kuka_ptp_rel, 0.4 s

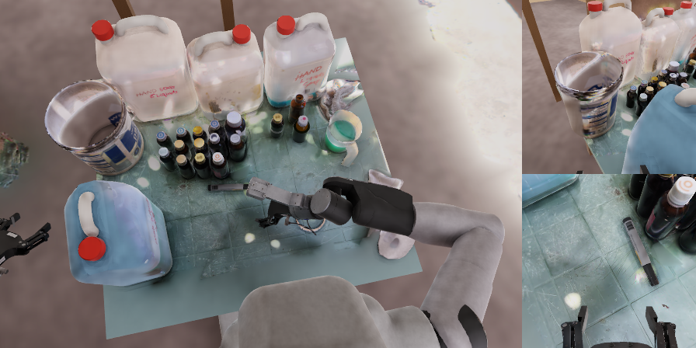R joints 43 47 -67 -123 69 57 -15, 340 0 107, 28 50 -82, 87 -50 -1, 69. L joints 42 60 -64 -91 -33 32 -73, 363 525 290, 71 -41 -57, -50 -87 0, 70. Camera 112 55 1087, 31 -6 -95, -20 -98 0

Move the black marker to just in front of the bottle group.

END
